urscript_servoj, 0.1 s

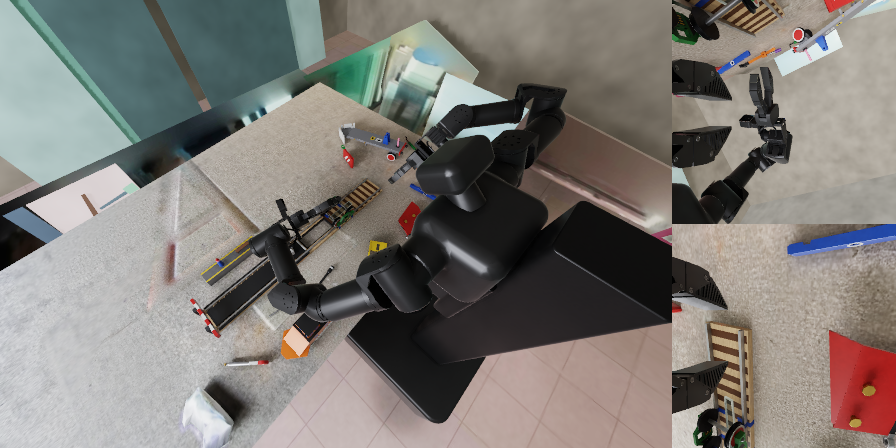R joints -69 -96 82 -131 56 -41 33, 342 -260 106, 38 30 -87, -19 95 25, 61. L joints -38 35 -36 -74 60 64 -83, 397 59 180, -28 -95 14, -37 24 90, 30. Camera -38 468 996, 38 -36 -85, -70 -71 -1
servoj([-1.2026, -1.6682, 1.4296, -2.2945, 0.9729, -0.7137, 0.5716]) # right
rq_move(110) # right
servoj([-0.6694, 0.6164, -0.6225, -1.2877, 1.0460, 1.1196, -1.4572]) # left
rq_move(183) # left

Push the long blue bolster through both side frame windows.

servoj([-1.2165, -1.6242, 1.3711, -2.1371, 0.6929, -0.9601, 0.8603]) # right
rq_move(108) # right
